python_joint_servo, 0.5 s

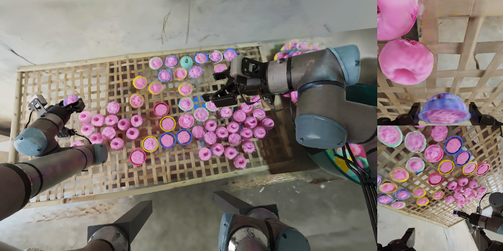R joints 73 -99 115 -106 -40 -68, 491 -105 319, 24 73 -64, -82 50 27, 87. L joints 91 -56 130 -211 -89 -1, 605 457 37, 73 3 -68, -5 100 -1, 71. Camera 262 -2 800, 24 -6 -97, -10 -99 4
right.servo_j([1.270, -1.736, 2.006, -1.845, -0.702, -1.192])
right.gripper.move(0.087)
left.servo_j([1.592, -0.972, 2.269, -3.679, -1.550, -0.010])
left.gripper.move(0.071)

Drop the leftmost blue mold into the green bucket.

right.servo_j([1.457, -1.408, 1.820, -1.764, -0.548, -1.513])
left.servo_j([1.765, -1.232, 2.172, -3.082, -1.717, 0.555])
left.gripper.move(0.031)
